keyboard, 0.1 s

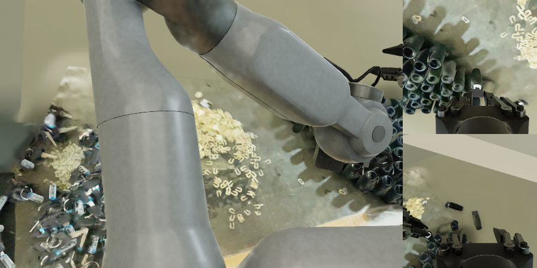R 393 685 493, -61 64 47, 61 1 79, 60. L 263 769 420, 8 86 50, -98 -1 17, 24. Camera 839, 7 90 43, 100 -7 0

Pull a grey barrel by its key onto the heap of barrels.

L> d1 r3 x24
